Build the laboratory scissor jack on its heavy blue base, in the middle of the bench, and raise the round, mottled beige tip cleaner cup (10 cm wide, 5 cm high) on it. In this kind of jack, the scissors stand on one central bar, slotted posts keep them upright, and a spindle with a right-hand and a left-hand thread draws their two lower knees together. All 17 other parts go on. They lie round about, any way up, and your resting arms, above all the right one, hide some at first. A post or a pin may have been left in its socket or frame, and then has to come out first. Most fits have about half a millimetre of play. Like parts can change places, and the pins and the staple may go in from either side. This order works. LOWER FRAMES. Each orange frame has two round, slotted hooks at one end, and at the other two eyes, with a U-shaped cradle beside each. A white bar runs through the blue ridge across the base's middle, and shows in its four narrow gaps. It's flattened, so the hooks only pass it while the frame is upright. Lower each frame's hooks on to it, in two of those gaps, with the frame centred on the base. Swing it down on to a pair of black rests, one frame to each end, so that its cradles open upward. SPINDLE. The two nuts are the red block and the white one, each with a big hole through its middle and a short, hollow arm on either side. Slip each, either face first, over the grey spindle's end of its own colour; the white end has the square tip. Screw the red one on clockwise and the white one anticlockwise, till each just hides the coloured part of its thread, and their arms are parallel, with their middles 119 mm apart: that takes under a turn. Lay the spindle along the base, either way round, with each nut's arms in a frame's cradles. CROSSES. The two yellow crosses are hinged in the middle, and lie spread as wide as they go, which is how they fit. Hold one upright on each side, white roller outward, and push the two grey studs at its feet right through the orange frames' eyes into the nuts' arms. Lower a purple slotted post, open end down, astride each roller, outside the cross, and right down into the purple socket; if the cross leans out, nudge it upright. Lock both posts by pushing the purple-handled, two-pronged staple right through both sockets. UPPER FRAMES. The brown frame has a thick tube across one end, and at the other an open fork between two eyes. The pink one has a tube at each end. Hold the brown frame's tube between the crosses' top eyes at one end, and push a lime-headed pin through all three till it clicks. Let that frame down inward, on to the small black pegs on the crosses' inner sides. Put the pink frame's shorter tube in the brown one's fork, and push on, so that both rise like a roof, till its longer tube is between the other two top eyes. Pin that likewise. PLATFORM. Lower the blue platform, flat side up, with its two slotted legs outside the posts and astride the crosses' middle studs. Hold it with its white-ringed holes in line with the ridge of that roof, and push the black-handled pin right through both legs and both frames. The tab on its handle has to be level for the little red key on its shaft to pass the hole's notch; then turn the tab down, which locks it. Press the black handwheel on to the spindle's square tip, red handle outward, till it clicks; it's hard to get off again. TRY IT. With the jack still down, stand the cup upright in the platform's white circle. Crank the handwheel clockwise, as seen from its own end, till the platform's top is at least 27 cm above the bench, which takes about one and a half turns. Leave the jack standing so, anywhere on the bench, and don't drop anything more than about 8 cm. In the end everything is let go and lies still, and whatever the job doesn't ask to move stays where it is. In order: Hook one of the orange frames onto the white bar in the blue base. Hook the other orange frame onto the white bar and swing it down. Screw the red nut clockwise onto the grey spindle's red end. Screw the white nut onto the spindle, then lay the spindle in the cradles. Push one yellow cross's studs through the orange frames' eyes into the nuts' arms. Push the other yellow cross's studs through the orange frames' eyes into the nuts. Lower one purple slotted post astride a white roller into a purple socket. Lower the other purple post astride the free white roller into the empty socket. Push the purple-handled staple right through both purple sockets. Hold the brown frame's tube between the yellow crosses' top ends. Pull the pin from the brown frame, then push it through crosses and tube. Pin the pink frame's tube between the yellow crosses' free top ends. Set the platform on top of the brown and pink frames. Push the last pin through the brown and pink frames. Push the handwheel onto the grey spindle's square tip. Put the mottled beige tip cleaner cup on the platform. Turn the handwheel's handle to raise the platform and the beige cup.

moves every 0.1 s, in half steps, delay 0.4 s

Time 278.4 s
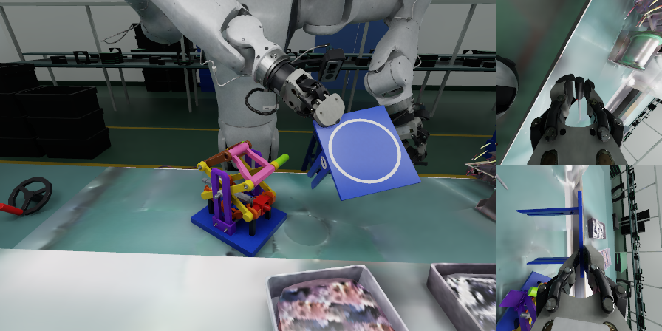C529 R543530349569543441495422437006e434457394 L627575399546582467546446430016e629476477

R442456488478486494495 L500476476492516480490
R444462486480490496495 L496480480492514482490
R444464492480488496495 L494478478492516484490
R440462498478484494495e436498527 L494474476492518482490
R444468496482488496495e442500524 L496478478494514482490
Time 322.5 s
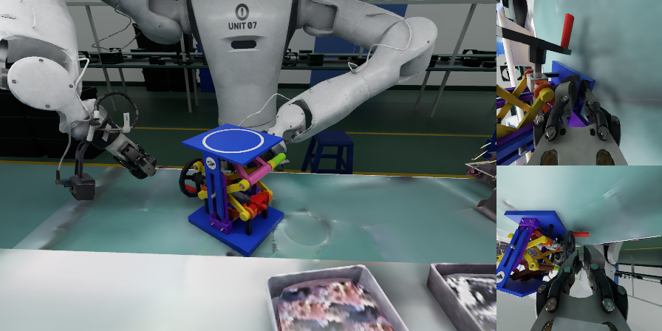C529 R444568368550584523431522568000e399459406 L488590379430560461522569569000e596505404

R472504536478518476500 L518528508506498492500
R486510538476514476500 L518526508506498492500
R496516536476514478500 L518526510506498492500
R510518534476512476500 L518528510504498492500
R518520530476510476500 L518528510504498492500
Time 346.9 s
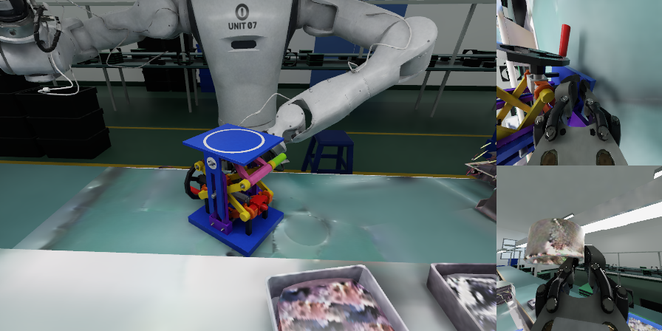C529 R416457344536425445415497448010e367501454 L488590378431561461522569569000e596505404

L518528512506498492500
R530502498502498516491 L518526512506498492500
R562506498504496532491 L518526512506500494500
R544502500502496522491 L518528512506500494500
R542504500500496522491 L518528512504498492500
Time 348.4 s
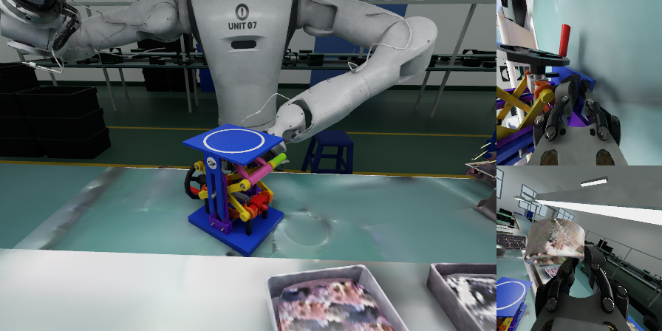C529 R448466343576463446435453441010e368501449 L488590378431561461522569569000e596505404

R554526504498494534491 L518526512506498492500
R552526506496494534491 L518528512506498492500
R550530508498494536491 L518528512506498494500
R548530508496492536491 L518526512506498494500
R548528508496492536491 L518526512506498494500
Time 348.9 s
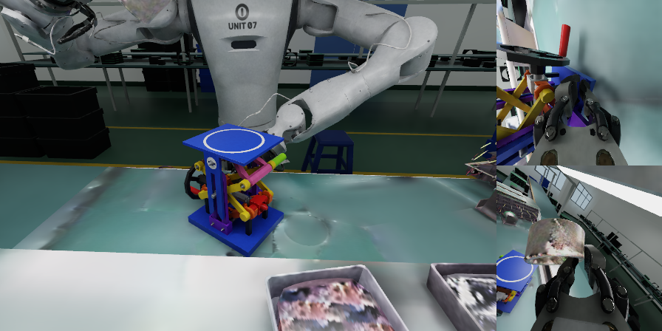C529 R462474344586491450457434438010e371505442 L488590378431561461523569569000e596505404

R544532506496494536491 L518528512506498492500
R542530508494492536491 L518528512506498492500
R540532508494492536491 L518526512506498494500
R538532508494492534491 L518526512506498494500
R536534508494490534491e514466458 L518528512506498494500
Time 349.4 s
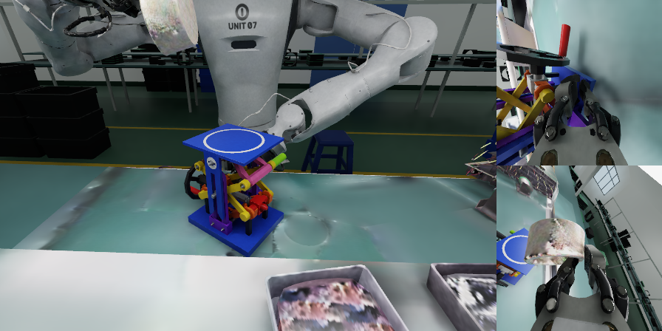C529 R474485346587521455486424437010e375506431 L488590378431561461522569569000e596505404

R534534508494490536491e514456460 L518528512506498494500
R528534506494492538491 L518526512506500492500
R530532508492490536491 L518526512506500492500
R528532508492488534491 L518526512506498494500
R526534506492488536491 L518528512506498494500
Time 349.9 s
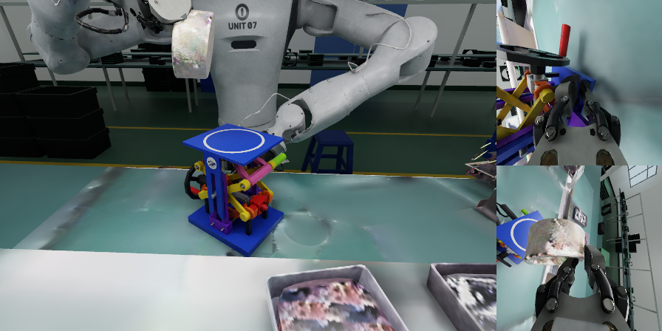C529 R483495348579547461517422440010e380501420 L488590378431561461522569569000e596505404

R522532506490488536491 L518528512506498494500
R520530506488488536491 L518526512506498494500
R518530506488488536491 L518526512506498494500
R518530506490486536491 L518528512506498492500
R518528504488486536491e542404484 L518528512506498492500
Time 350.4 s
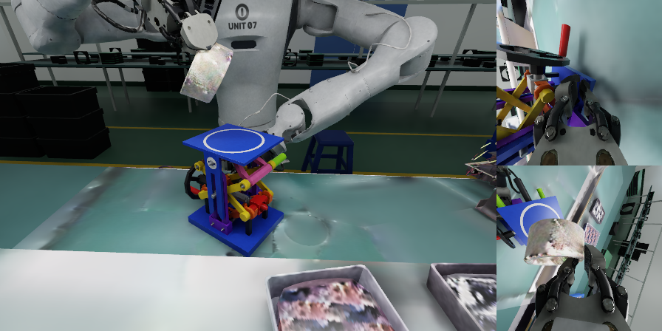C529 R490505351564568465547429448010e385487411 L488590378431561461522569569000e596505404

R516526502486486536491 L518526512506498494500
R514526504486484534491 L518526512506500494500
R516526504488484532491 L518528512506500494500
R516524502488482534491e562420496 L518528512504498492500
R516522502486482534491e568424499 L518526512504498492500
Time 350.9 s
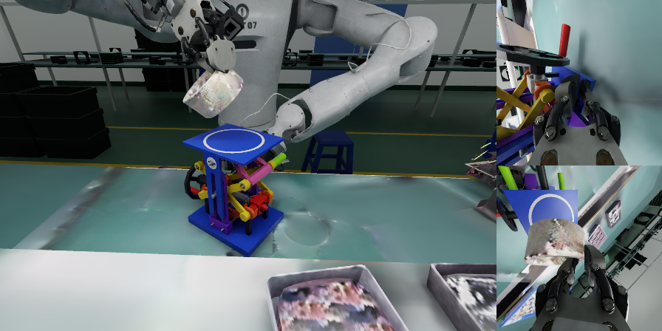C529 R495514353545582465573444462010e394466406 L488590378431561461522569569000e596505404

R514520500484482532491 L518526512506498494500
R516522502486480530491 L518528512506498494500
R518522504486478530491e570450503 L518528512506498494500
R518520502484478530491e572450507 L518526512506500494500
R518516502486480526491 L518526512506500492500
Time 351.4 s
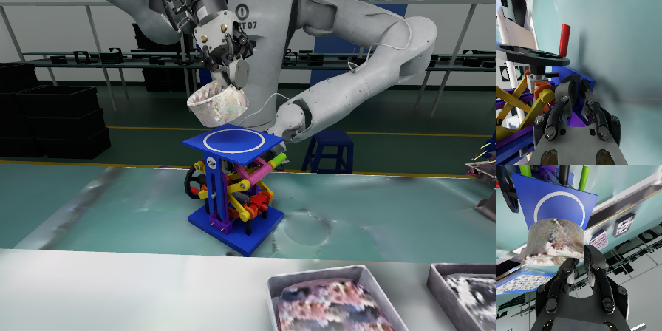C529 R499521355526589462592465480010e409450404 L488590378431561461522569569000e596505404

R516514502488482522491 L518528512506498492500
R512512500490484516491e552466516 L518528512506498492500
R510510500492488514491e550462524 L518526512506498494500
R506504496490490514491 L518526512506498494500
R510504498492490510491 L518528512506498494500
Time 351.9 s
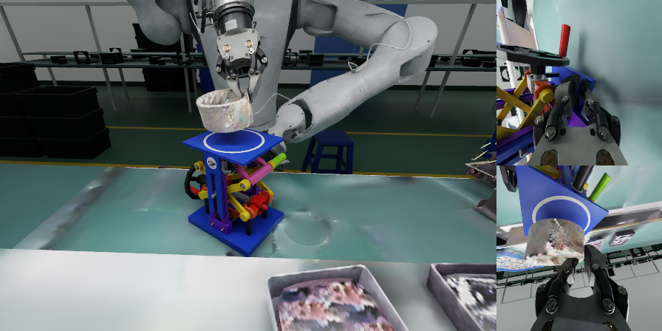C529 R504526357512589456599487501010e424441405 L488590378431561461523569569000e596505404

R510506500494490510491e544472524 L518528512506498494500
R510506498494490510491e552466532 L518526512506498492500
R500500492492494508491 L518526512506498492500
R498496494 L518528512506498494500
R500498496 L518528512506500494500
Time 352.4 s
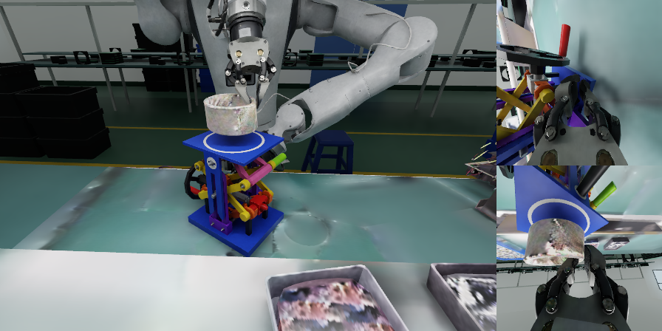C529 R507529358509588453599496512010e433436407 L488590378431561461522569569000e596505404

R502498496 L518526512506500492500
R500498496 L518526512506498492500
R500498496 L518526512506498492500
R500498496 L518528512506498494500
L518528512506498494500
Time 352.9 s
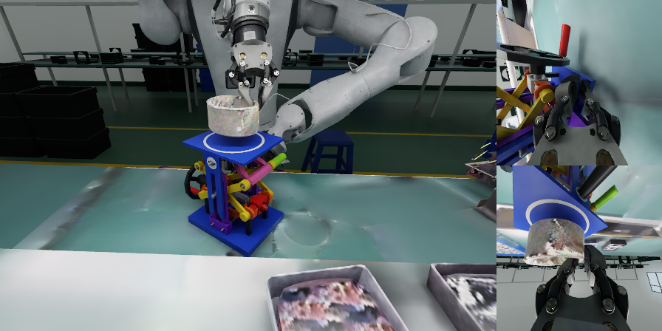C529 R507529358507587451599500515010e438432411 L488590378431561461522569569000e596505404

L518526512506498494500
L518526512506498492500
L518528512506498492500
R500506498502500496491 L518528512506500494500
R498510498502500492491 L518526512506500494500
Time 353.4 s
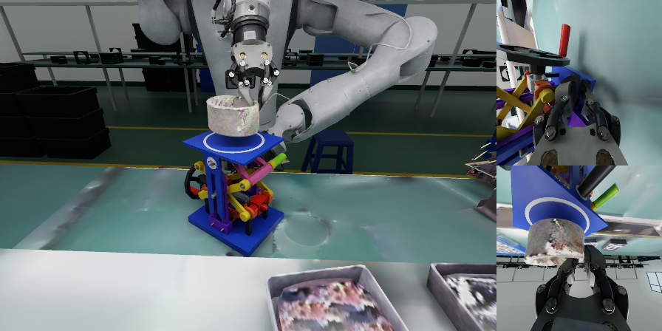C529 R507529357507586450599500515010e438432411 L488590378431561461522569569000e596505404

R494510500502502494491e508484518 L518526512506498492500
R494512502502500494491e516480522 L518528512504498492500
R492510496498500494491 L518528512504498492500
R492510498 L518526512506500494500
R496512502 L518526512506500494500
R500514502e518494508 L518528512506498492500
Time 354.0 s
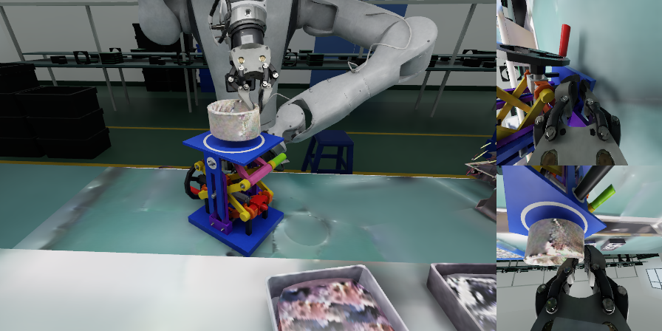C529 R508531357512586451599494515010e438431412 L488590378431561461522569569000e596505404

R500512504e520490512 L518528512506498492500
R496510502 L518526512506498492500
R498514502 L518526512506498494500
R498512502 L518528512506500494500
R498506504 L518528512506500494500
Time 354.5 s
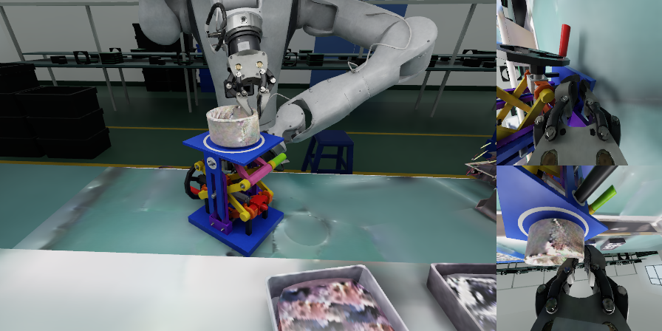C529 R507533356514586450599493515010e440430413 L488590378431561461522569569000e596505404

R500500500 L518526512506498492500
L518526512506498492500
L518528512506498492500
L518528512506498492500
L518526512506498492500
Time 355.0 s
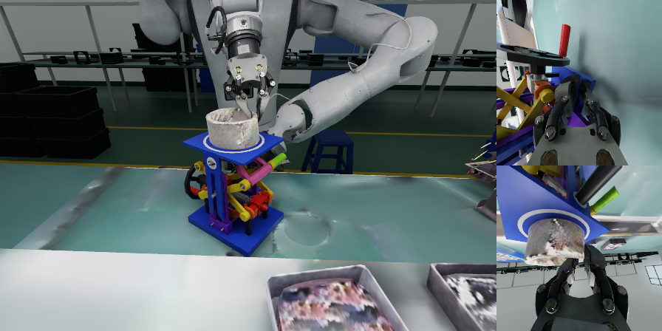C529 R507534356514586450599493515010e441430413 L488590378431561461522569569000e596505404

R498502502500500500516 L518526512506500494500
R500502500498500500516 L518528512506500494500
R500500500500500500512 L518528512506498492500
L518526512504498492500
L518526512506498492500
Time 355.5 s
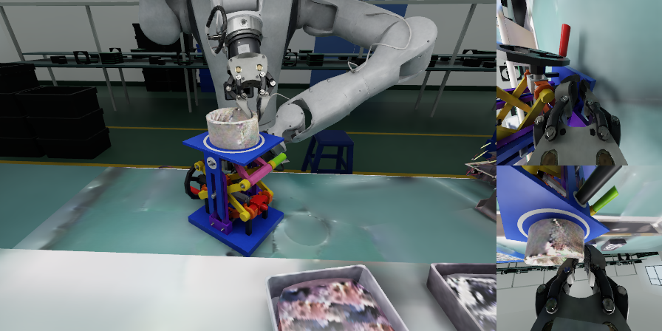C529 R507534356514586450599493515012e441430413 L488590378431561461522569569000e596505404

L518528512506500494500
L518528512506500494500
R498480506 L518526512506498492500
R494460510 L518526512504498492500
R488434516502504492508 L518528512506498492500
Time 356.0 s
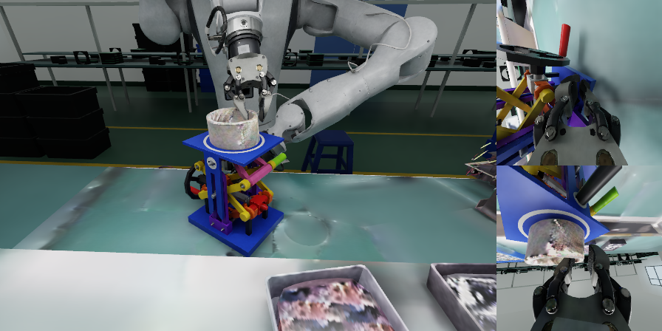C529 R507534356514586451599493515024e440429414 L488590378431561461522569569000e596505404

R480418518504508488508 L518528512506500494500
R478434516508514480505 L518526512506500494500
R480456516512518472500 L520526512506498492500
R476474516514520472500e442496524 L518528512506498492500
R474480512514520472500e444498524 L518528512506498492500
